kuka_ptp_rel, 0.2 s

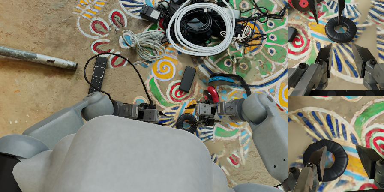R joints -60 48 -9 81 -10 10 -58, 252 -129 60, -11 64 -76, 99 17 0, 48. L joints 75 -59 10 -99 12 14 37, 212 -47 105, 11 -71 -70, -99 -14 0, 29. Camera 73 -3 1373, 16 3 -99, 20 -98 0

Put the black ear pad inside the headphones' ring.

R: PTP_REL {A1 1.04, A2 2.90, A3 -1.00, A4 -5.63, A5 -1.96, A6 3.18, A7 1.41}
R: GRIP(46.5)
L: PTP_REL {A1 0.05, A2 0.03, A3 -0.01, A4 -0.03, A5 0.01, A6 0.09, A7 -0.04}
L: GRIP(28.5)
